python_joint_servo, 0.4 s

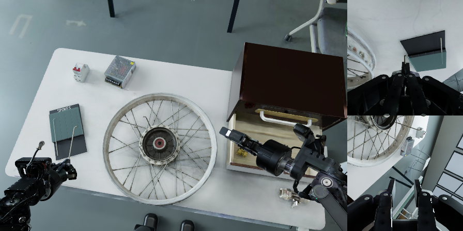R joints 75 -61 -8 108 -29 9 2, 382 -114 300, 46 74 -50, -5 58 81, 30. L joints -46 75 26 -125 85 26 37, 243 375 123, 58 7 -81, -13 99 0, 2. Camera 155 -5 950, 36 7 -93, 18 -98 0
right.servo_j([1.305, -1.061, -0.134, 1.881, -0.499, 0.154, 0.027])
right.gripper.move(0.030)
left.servo_j([-0.797, 1.312, 0.451, -2.183, 1.478, 0.450, 0.644])
left.gripper.move(0.002)

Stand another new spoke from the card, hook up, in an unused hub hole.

left.servo_j([-0.905, 1.384, 0.413, -2.268, 1.564, 0.300, 0.606])
left.gripper.move(0.000)
